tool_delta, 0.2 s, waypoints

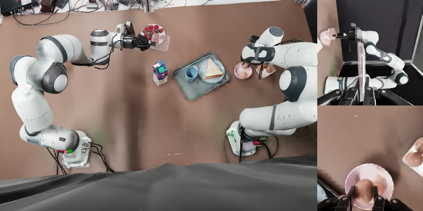R 567 1196 605, 0 100 0, 93 0 -36, 34. L -34 971 613, 98 -10 -18, -10 -100 2, 9. Camera 1304, -1 97 26, 100 1 0

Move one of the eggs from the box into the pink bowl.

R501504499500500500466 L500500500500500500491
